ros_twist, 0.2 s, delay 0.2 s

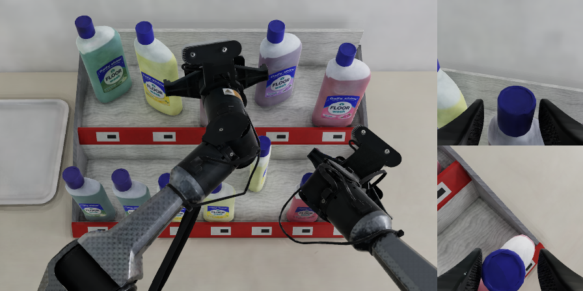R 354 -249 177, 38 -42 -82, -75 -66 -1, 47. L 535 6 306, 92 16 -35, 17 -98 2, 47. Camera 5 -6 967, 48 0 -88, -1 -100 0

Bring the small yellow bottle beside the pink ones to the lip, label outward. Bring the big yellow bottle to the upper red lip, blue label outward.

right_twist: {linear: {x: -0.011, y: 0.024, z: 0.032}, angular: {x: 0.01, y: -0.01, z: 0.10}}
right_gripper: {position: 0.056}
left_twist: {linear: {x: -0.027, y: -0.020, z: 0.032}, angular: {x: 0.00, y: 0.00, z: 0.00}}
left_gripper: {position: 0.056}
